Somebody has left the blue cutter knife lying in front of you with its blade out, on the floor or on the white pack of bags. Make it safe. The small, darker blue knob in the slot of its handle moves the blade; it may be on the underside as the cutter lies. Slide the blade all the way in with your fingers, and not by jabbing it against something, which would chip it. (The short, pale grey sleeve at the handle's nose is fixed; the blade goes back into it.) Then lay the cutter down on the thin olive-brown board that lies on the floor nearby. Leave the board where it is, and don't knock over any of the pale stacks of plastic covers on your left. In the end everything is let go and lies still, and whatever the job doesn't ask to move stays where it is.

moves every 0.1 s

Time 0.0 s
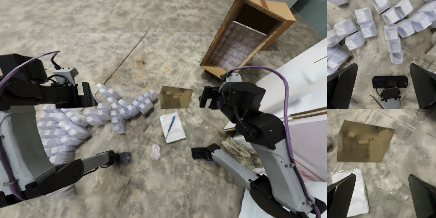C568 R562606312493554584600501508087 L412608299497588547600499508087

R493507497496502501500
R486515494493504501500
R478524491488507501495
R477529489485512501495
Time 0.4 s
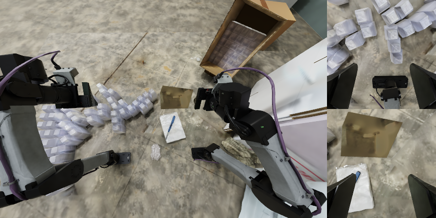C568 R556610311491559580600503509086 L412608299497588547600499508087

R483525489487514501500
R485522489488516501500
R485521488488517502500
R486518489489516501500
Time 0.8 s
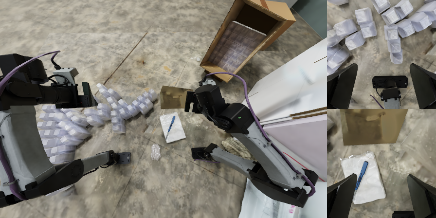C568 R546621307497573568600504500083 L412608299497588547600499508087

R485522488488516501493
R484523487487516501493
R485520488488515500495
R485524489487514500500
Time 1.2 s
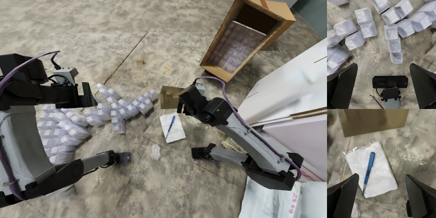C568 R538629304503582557599505488077 L412608299497588547600499508087

R484527487487514500500
R484527486487512500500
R483530485486511501493
R483532486485511502493
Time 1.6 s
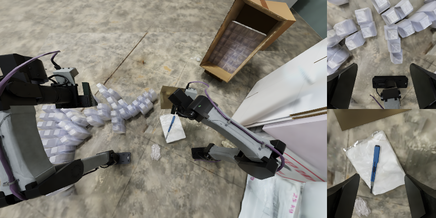C568 R532638302507587548598504479074 L412608299497588547600499508087

R484534486485511502495
R487536487485510501500
R490534487487508500500
R495532488489507500500
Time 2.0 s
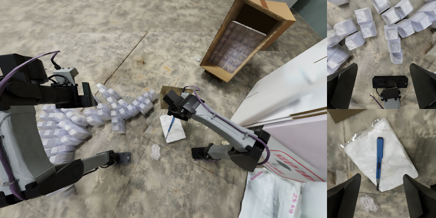C568 R528648299509594534595502469070 L412608299497588547600499508087

R496527491491506500500
R497522493493505500500
R498518495494504499500
R500517495494504499500
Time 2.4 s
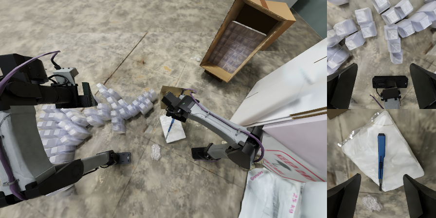C568 R526654298508595529594502466070 L412608299497588547600499508087

R501517494494503498500
R501517494494503498500
R502516494495503498500
R503516494495503498500
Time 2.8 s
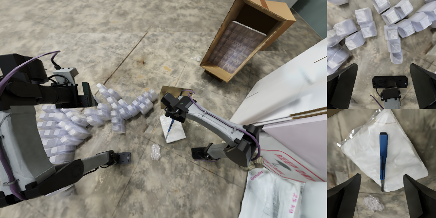C568 R524657298507596526594502465070 L412608299497588547600499508087

R504514495495503497500
R504511495496503497500
R505509496496502497500
R505507496497502497500
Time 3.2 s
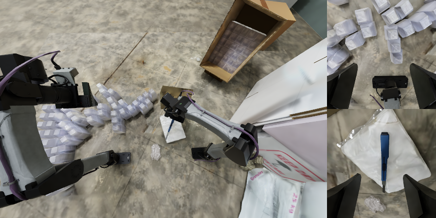C568 R524658298507596525593502464070 L412608299497588547600499508087

R506506495497502497500
R506506495497502497500
R506506495497502497500
R506505496497501497500
